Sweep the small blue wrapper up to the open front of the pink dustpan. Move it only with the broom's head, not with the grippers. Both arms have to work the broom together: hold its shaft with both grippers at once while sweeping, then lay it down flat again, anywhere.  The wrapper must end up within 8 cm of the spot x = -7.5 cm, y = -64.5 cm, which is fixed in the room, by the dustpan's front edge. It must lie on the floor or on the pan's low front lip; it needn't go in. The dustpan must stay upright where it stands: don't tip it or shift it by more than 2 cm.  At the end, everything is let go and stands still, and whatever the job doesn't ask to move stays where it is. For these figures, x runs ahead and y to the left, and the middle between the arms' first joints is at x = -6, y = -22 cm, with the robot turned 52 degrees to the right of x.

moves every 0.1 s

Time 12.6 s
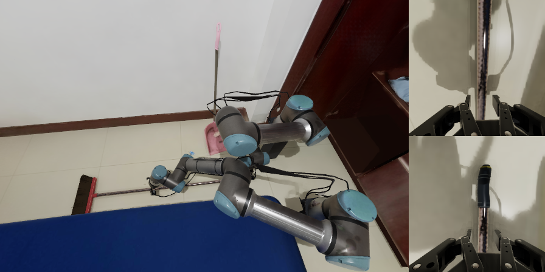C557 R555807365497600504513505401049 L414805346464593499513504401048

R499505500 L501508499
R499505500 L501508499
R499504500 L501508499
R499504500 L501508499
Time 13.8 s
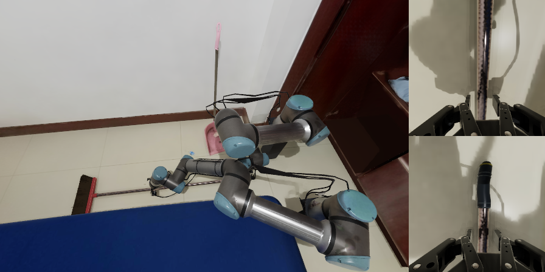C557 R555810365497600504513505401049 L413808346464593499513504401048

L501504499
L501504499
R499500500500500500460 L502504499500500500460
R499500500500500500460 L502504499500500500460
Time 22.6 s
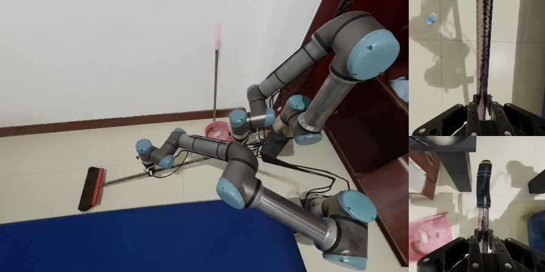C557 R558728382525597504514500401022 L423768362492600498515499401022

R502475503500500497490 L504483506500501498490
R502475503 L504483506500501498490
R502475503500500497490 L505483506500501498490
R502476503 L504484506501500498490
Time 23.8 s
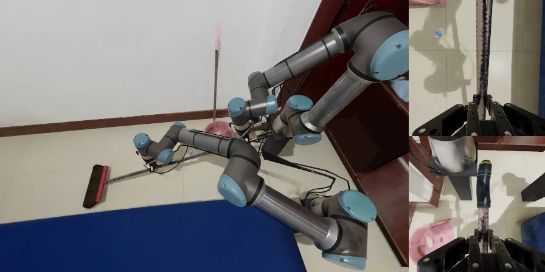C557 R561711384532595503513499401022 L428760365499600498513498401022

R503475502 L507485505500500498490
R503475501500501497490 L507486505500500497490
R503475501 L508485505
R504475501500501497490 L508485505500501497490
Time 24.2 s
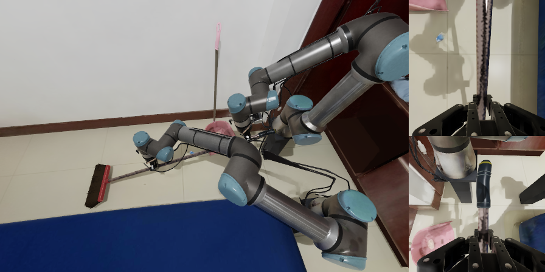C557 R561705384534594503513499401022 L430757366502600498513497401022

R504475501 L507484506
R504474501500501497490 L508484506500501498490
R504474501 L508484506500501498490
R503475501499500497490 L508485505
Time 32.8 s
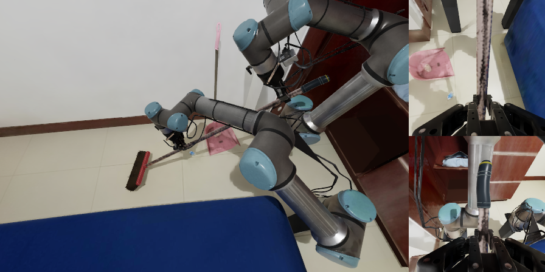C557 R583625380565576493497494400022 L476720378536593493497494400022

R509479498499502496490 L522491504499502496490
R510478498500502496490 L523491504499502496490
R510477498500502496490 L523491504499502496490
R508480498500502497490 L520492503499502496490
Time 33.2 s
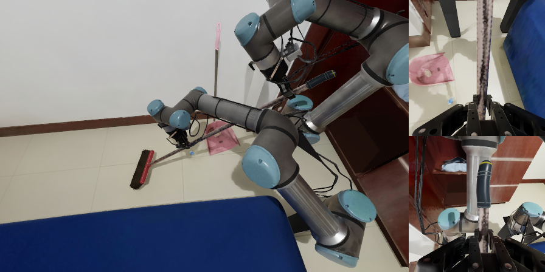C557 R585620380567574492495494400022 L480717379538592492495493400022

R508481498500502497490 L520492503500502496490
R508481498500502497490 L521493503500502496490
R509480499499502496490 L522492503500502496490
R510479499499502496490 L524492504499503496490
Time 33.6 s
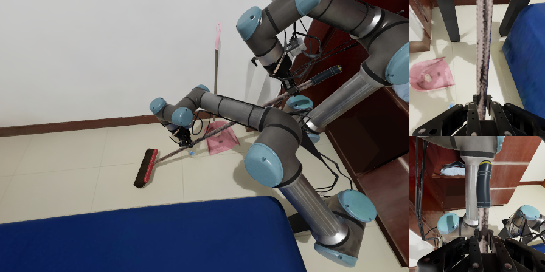C557 R587616380568572491493494400022 L485715380541591491493493400022

R510479499499502496490 L524492504499503496490
R510478499499502496490 L525492504499503496490
R510478499499502496490 L525492504499503496490
R509481499500502497490 L521493504500502497490
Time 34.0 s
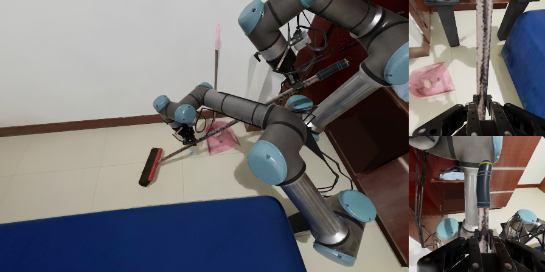C557 R589611379570570489491493401022 L490713381543590490491493401022

R509483499500502497490 L522494504500502497490
R509484499500502497490 L522495504500502497490
R510484499500502497490 L523496504499502496490
R510484499499502497490 L524496504499502496490
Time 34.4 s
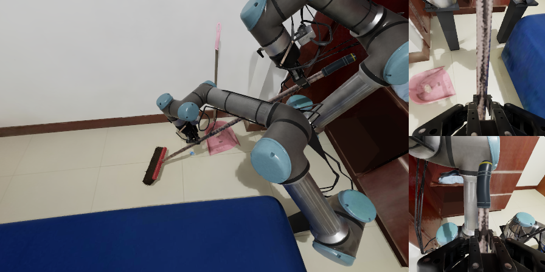C557 R592607379572569488490493401022 L495711383544589489489493401022

R510484499499502496490 L525496504499502496490
R510484499499502496490 L526496504499503496490
R511483499499503496490 L526496505499503496490
R509486499499502497490 L522497504500502497490
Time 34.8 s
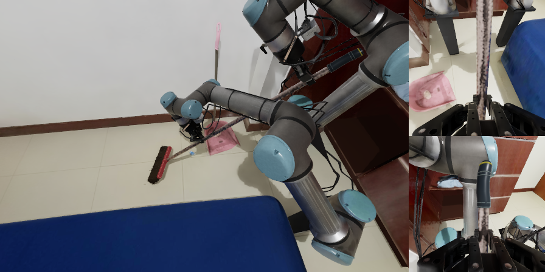C557 R595602379574566486487493401022 L501710384547587487487493401022

R509487500499502497490 L522498504500502497490
R509488500499502497490 L523499504500502497490
R510489500500502497490 L524499504499502496490
R511488500500502497490 L525499505499503496490
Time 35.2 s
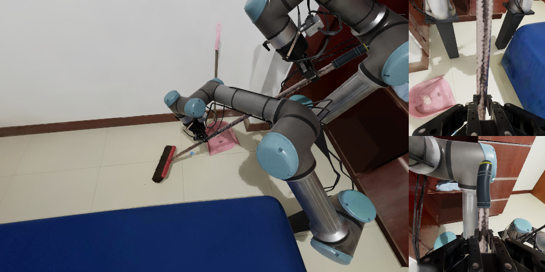C557 R596600379575565484485493401022 L505709385548586486485493401022

R509490500500502497490 L522500504499502496490
R510490500500502497490 L523500504499502496490
R509491500499502497490 L522501504499502497490
R508493500499502498490 L519501503499502497490
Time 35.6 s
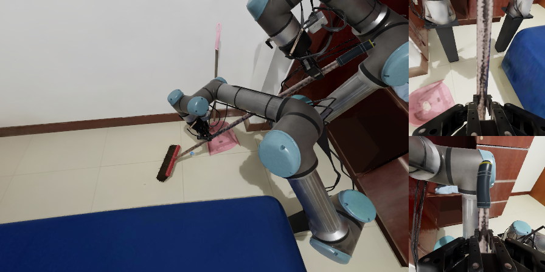C557 R599597379576563483483493402022 L511709386551585485483493402022

R508493500499502498490 L519501503500502497490
R507494500 L518501502500502497490
R506495500499501498490 L515501502
R506495500 L515501502
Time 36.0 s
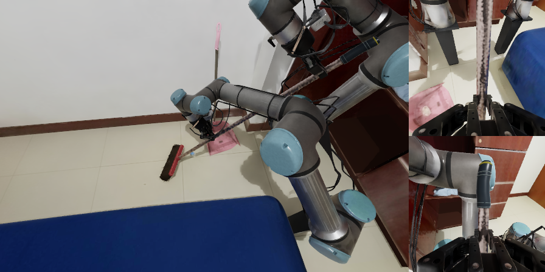C557 R601595379577561481482493402022 L515709387552584484481493402022

R506496500500501498490 L514502502499501498490
R505496500 L513502502
R505497500500501498490 L512502502
R505497501 L512502502499501498490
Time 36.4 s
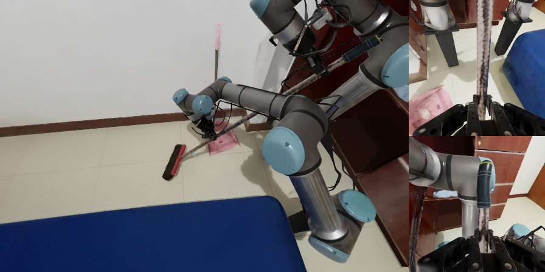C557 R602595379577560481481493402022 L517709388553583483481492402022

R504497501 L511502501
R504497501500501499490 L511501501
R504497501 L510501501
R504497501500501499490 L510501501500501498490
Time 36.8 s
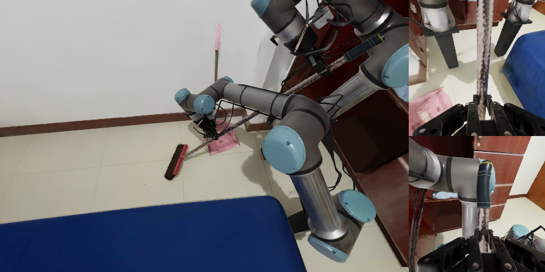C557 R603594379578560480480493402022 L519709388553583483480492402022

R503498501 L508501501
R502498501 L508502501
R502499500 L507502500
R502499500499501499490 L507502500
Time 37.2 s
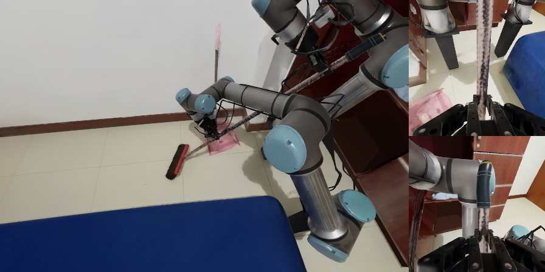C557 R604593379578559480479493402022 L521709389554582482479493402022

R502499500 L507502500
R502499500 L506502500
L506502500499501499490
R502499500 L506502500
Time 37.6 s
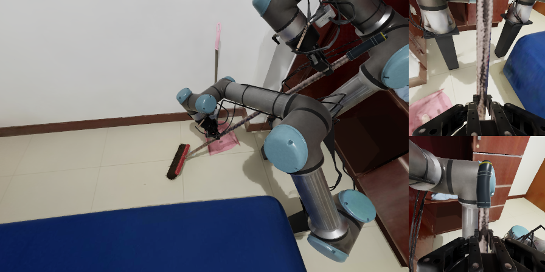C557 R604593379578559479479493403022 L522709389554582482479493402022

L506502500
R502499500 L507502500
L507503500
L506503500
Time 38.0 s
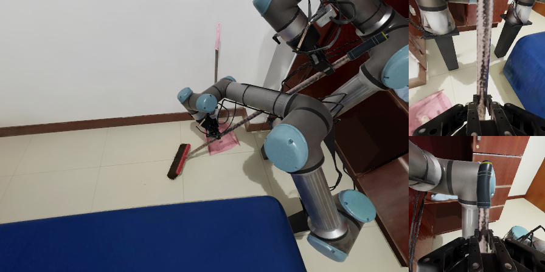C557 R605593379578558478478493403022 L523709389554582482478492403022

R501500501500500499490 L506503500500501498490
R501500501 L506503500
R501499501 L506503500
L507503500
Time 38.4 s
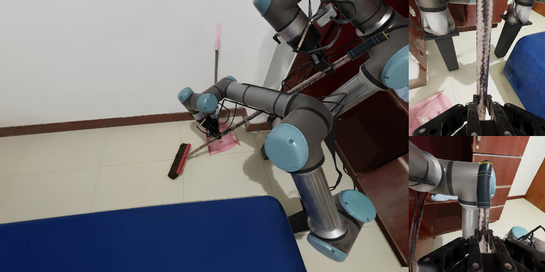C557 R605592379578558478478493403022 L524709389554582482478493403022

R501499501 L506503500
L506503499
L505503499
L504503499
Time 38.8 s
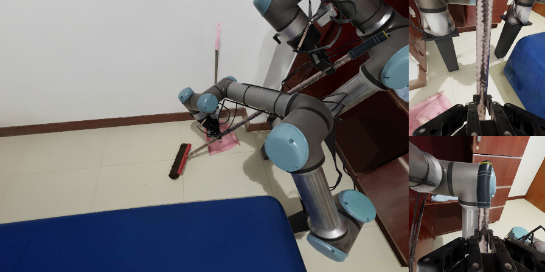C557 R605592379579558478478493403022 L524709390554582482478493403022

L503502499
L503502499
L503502499
L503502499
L503502499
L503502499
L502502499
L502502499
L502502499
L502502499
L502502499
R504501498500501500490 L506502497
R508501496499502500490 L510502496499501499490
R512501494 L514502494498502500490
R515500493499503500490 L516501493
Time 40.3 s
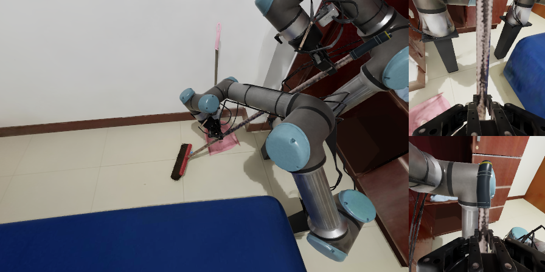C557 R607592379578558477477493403022 L527710389555581481477493403022

R517500492498503500490 L517500492498502500490
R517500492498503500490 L517500492
R517500493 L517500492498502500490
R517500493 L517500492
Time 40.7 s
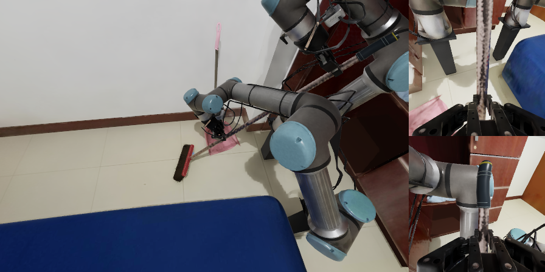C557 R610592377578558475476491403022 L530710387555581479476491403022

R514498499499500499490 L515499495
R511495505 L513498498499499499490
R508493510499498498490 L512497500
R506492513499497498490 L511497502499497498490
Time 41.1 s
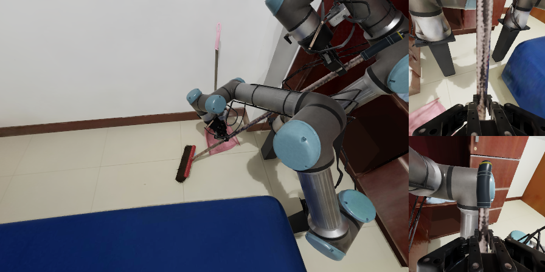C557 R613591378578557475476491403022 L534709386555581478475490404022

R505491515499496498490 L511496502499496498490
R505490516499496498490 L511496502499496498490
R504490516499496498490 L511496501499496498490
R504489516499496498490 L511496501499496498490
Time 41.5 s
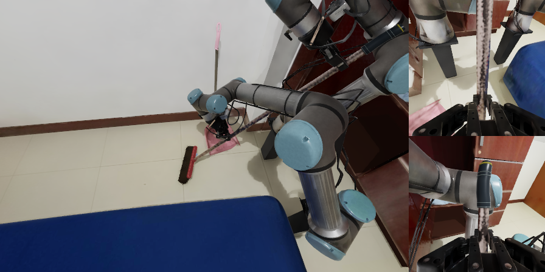C557 R614590381580556477478490403022 L536709387557580479478490403022

R503489516499496497490 L512495501499496498490
R503488515499496497490 L512495500499495497490
R503488515499495497490 L513495499499495497490
R503487514499495497490 L514495498499495497490
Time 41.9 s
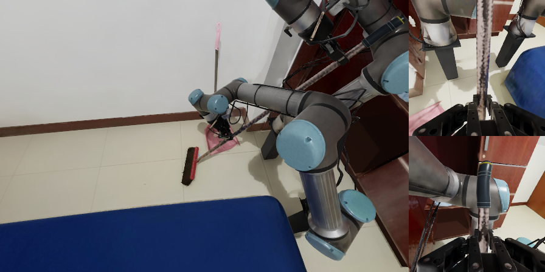C557 R615587385582554479481490402022 L539708387559579480481490402022

R503486514499495497490 L515494497499495497490
R502486513499495497490 L515494496499495497490
R502485511499495497490 L516494495499495497490
R502485510499496496490 L516494494499496496490
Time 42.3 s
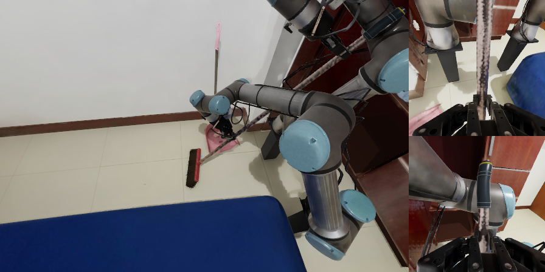C557 R615583388584551482486490402022 L543706387562577482485490402022

R503486508499496496490 L517494493499496496490
R503486506499497496490 L517494493499496496490
R504487504500497497490 L517495492499497497490
R504487502500497497490 L517495492499497497490
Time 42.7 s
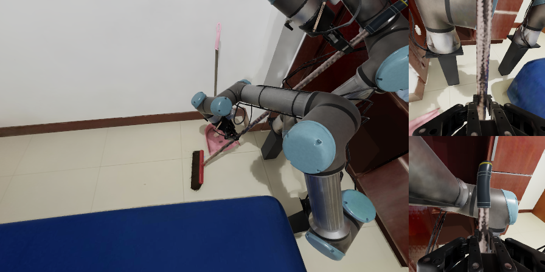C557 R616580390586549484488489401022 L547705385564575484488489401022

R505488500500498497490 L517495492499498497490
R506489499500498497490 L517496492499498497490
R506489498499499497490 L518496493499499497490
R507490497499499497490 L518496493
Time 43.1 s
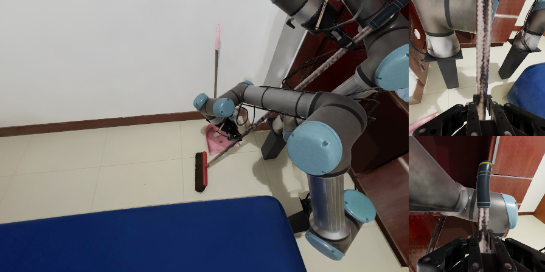C557 R617578390587547486489489401022 L551704383566573484489489401022

R508490497 L518496493
R508491496 L518497493500500498490
R509491495500500498490 L518497494500500498490
R509492494500501498490 L518497495500500498490
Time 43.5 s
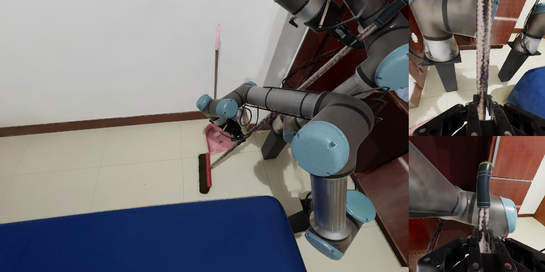C557 R619575389588545486490489401022 L555703382568572484489489401021

R510492494500501497490 L518497495500501498490
R511492493500502497490 L519497495500501498490
R512493493499502498490 L519497495499502498490
R512493492499502498490 L519498496499502498490
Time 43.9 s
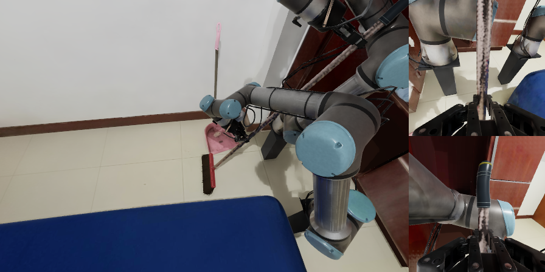C557 R621574388589543485488489401021 L560702381569571483488489401021

R512494491499503498490 L519498496499503498490
R513494491499503498490 L519498496499503498490
R513494490500504498490 L519498496500504498490
R514494489500504498490 L519498496500504498490
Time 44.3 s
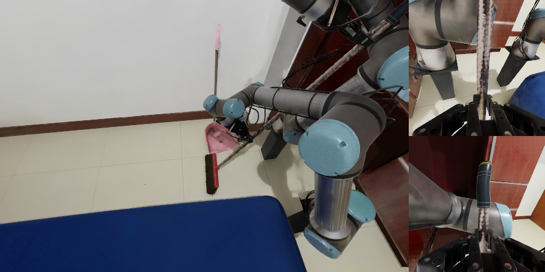C557 R624572386589542482486489402021 L564702380569570481485488402021

R514495488500505498490 L518498495500504498490
R514495488500505498490 L518498495500505498490
R514495487499505498490 L518498495499505498490
R514495486499505498490 L518499495499505499490
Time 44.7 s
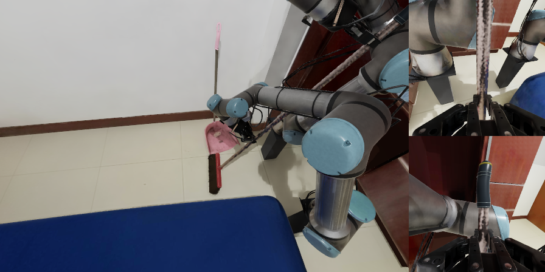C557 R627571383589541479482489402021 L568701379570568478481488402021

R514496485499505499490 L517499494499505499490
R513496485499506499490 L516499494499505499490
R513497484500506499490 L515499493500506499490
R513497484500506499490 L514499493500506499490
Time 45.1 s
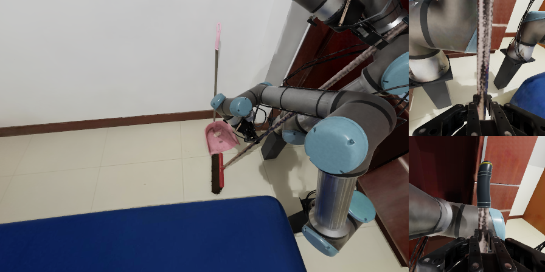C557 R630570379588540474477488403021 L572701378569568475477488403021

R512497484500506499490 L514500493500506499490
R512498484500505499490 L513500492500506500490
R511498484500505499490 L512500492500505500490
R510498484499505499490 L511500492499505500490
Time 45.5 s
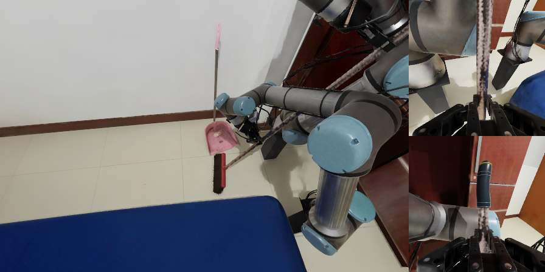C557 R632570376587540471473488404021 L575701376568567472473488405021

R509499486499504499490 L509500493499504500490
R508499487499504499490 L508500494499504500490
R503497490 L500497494
R499496493500501500490 L493495495500501501490
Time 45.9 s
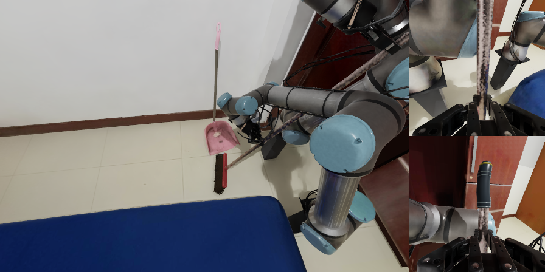C557 R634570373586540467470488405021 L577700375567567469469487406021

R495494495 L486492495
R492493497501499502490 L481490496501499502490
R491493498 L478489496501498502490
R492494498 L480490497
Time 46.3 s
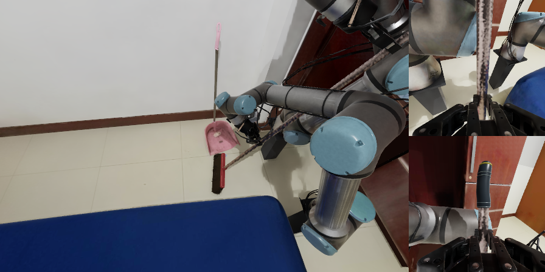C557 R632569372586540468470488405021 L575699374567568469469487406021

R491496498500498502490 L479491497500498502490
R491497498 L478493497500498503490
R490499499500498502490 L477494496500498503490
R489500499500498503490 L476495496500498503490
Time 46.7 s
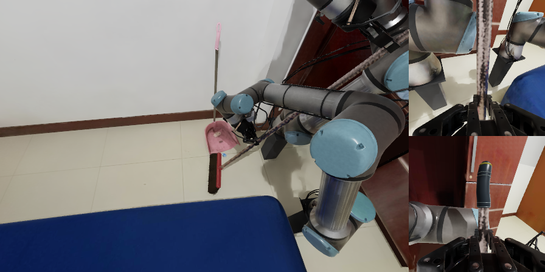C557 R630568372585542469472488405021 L569696373566570471471487405021

R488501499500498503490 L475496496500498503490
R488501499500498503490 L475496496500498502490
R488501499500498503490 L475496496500498502490
R488503499501498503490 L475498496500498502490
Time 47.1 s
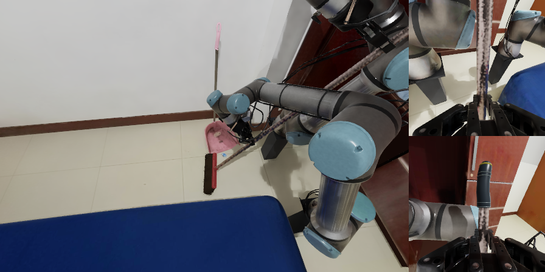C557 R627568371585544470474487404021 L563695372564571472473487405021

R488506499501498503490 L475500496500498502490
R488508499501498503490 L475502496500498503490
R488510499500498503490 L475504496500498503490
R488511499500498503490 L475505496500498503490
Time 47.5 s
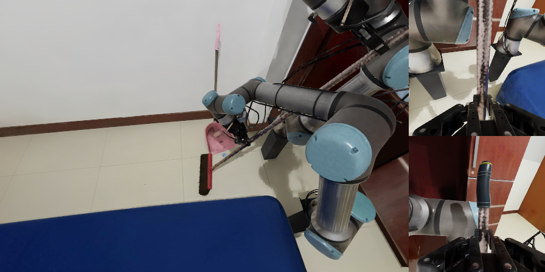C557 R624569371584546472475487404021 L558695371563572473475486404021

R488511500 L475505497500498503490
R488511500500498502490 L474505497500498503490
R490509500 L480504498
R490509500 L480504497
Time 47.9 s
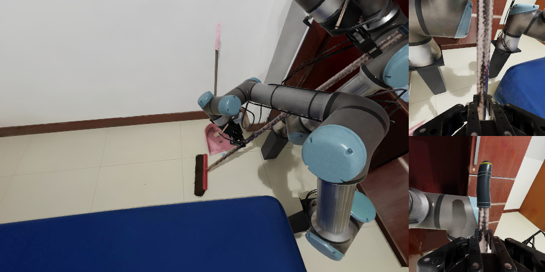C557 R621572371584548473477486404021 L552697370562574474476486404021

R490510500500499502490 L480505497501498502490
R489511500 L478505497
R489512500500499503490 L476506497501498502490
R488512500500498503490 L475506497500498503490
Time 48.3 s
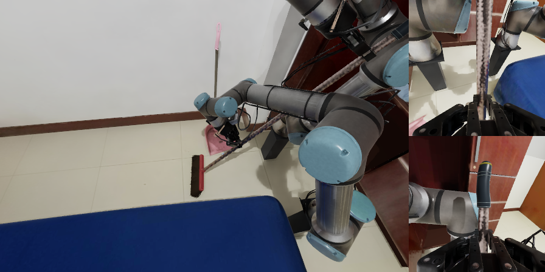C557 R618574371583550474478486403021 L547698369561575475478486404021

R488513500500498503490 L475506497500498503490
R488513500500498503490 L475506497500498503490
R491510500 L480505498
R491510500 L480505498
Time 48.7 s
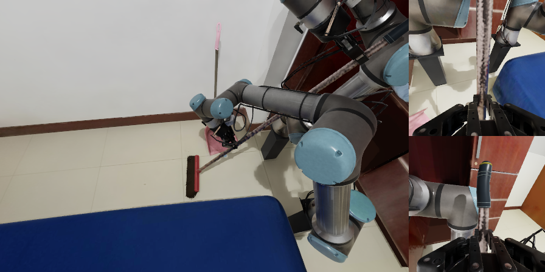C557 R616577371582552475480485403021 L542699369560576476479485403021

R490511500500499502490 L480505498500499502490
R490512500500499502490 L478506498500498503490
R489513501501498502490 L477506497500498503490
R488514501501498503490 L475506497500498503490
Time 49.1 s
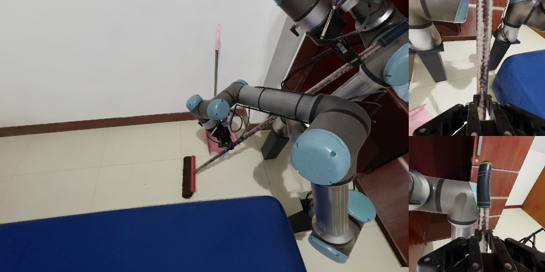C557 R613580371581553476481485403021 L537700368558578476481485403021

R488514501501498503490 L475506497500498503490
R488514501500498503490 L475506497500498503490
R491511501 L481505498
R491512501 L480505498
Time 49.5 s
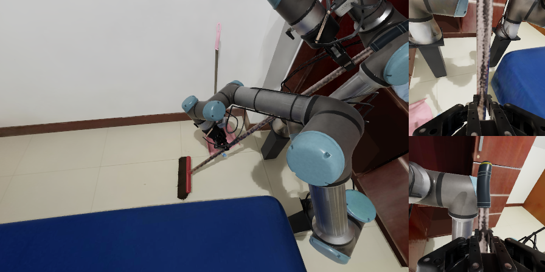C557 R611583372580555477483485403021 L532701368557579477482485403021

R490512501500499502490 L480506498500499502490
R489513502500499502490 L478506498500498502490
R489514502500498503490 L477507497500498503490
R488515502500498503490 L476507497500498503490
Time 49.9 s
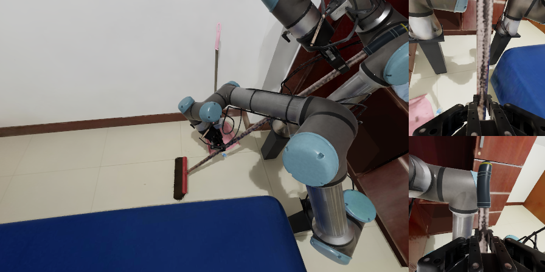C557 R608586372579557478484485402021 L527703367556580478484484403021

R488516502500498503490 L476507497500498503490
R489515502500498503490 L476507497500498503490
R491513501 L480506498
R491512501 L482505498
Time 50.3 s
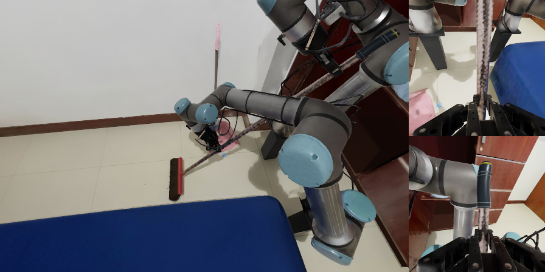C557 R605589372578559479486484402021 L522704367554581479485484402021

R492511501500499502490 L483505499500499502490
R493511501 L484505499
R493510501 L485505499501499502490
R493510501501499502490 L486504499
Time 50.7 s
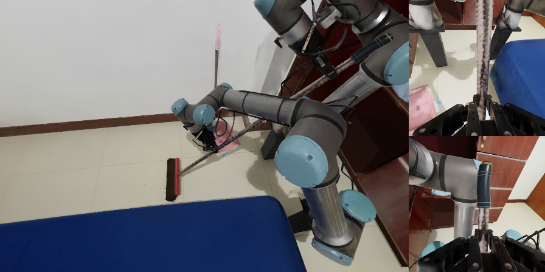C557 R604592372578560480487484402021 L518705366553582479486484402021

R494509501 L487504499
R495508501 L488504499500499502490
R495508501 L489504498
R495507501 L490503498
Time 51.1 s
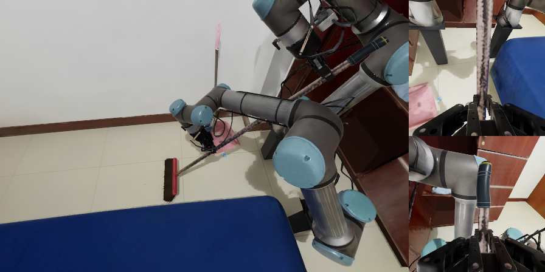C557 R602593373577561480487485402021 L515706366552583480487484402021

R496506501500499501490 L491503498
R496506501 L492503499
R497505501 L493502499
R497505501 L493502499500499501490
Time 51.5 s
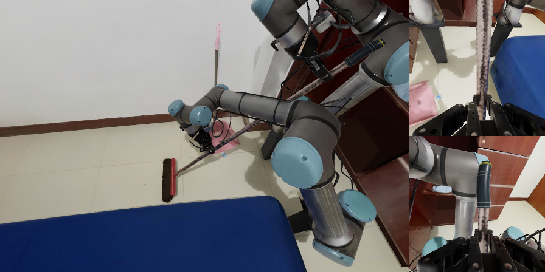C557 R601595373577561481488485402021 L514707366551583480487484402021

R498504501 L494502499
R498504501 L494502499
R498504501 L494502499
R498504500500499501490 L495502499
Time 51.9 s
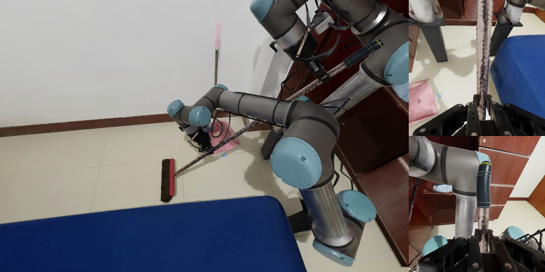C557 R601596373577562481488484402021 L512707366551584480488484402021

R498504500 L495502499
R498504500 L495502499
R498504500 L495502499
R498503501 L495502499
